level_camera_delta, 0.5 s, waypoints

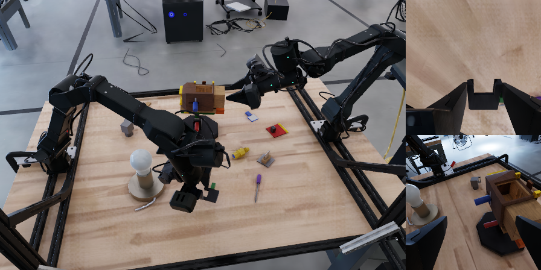R 87 492 710, -90 41 15, 23 14 96, 72. L 1 654 465, 33 94 5, 36 -18 92, 35. Camera 726, 0 69 73, 100 0 0

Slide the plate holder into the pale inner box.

R471481368477542521457 L492383583552495458465
